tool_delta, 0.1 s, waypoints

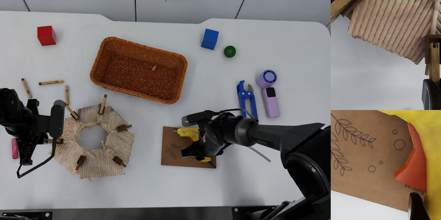R 176 822 205, 0 100 -1, 96 0 28, 29. L -264 723 209, 9 100 1, 7 0 -100, 6. Camera 862, 7 92 38, 100 -7 0

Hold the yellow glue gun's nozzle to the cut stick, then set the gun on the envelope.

R501500500499499500471 L501500502501501499494
